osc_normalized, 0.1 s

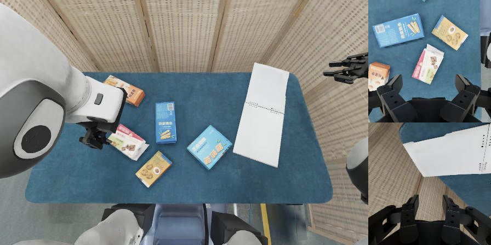R 731 -501 251, 48 54 -69, -84 50 -19, 40. L 336 252 329, 3 1 -100, -100 0 -3, 85. Camera 222 27 748, 35 5 -94, 15 -99 0

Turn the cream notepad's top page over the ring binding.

[0.000, 0.000, 0.000, 0.000, 0.000, 0.000, 0.06, 0.000, 0.000, 0.000, 0.000, 0.000, 0.000, -1.00]
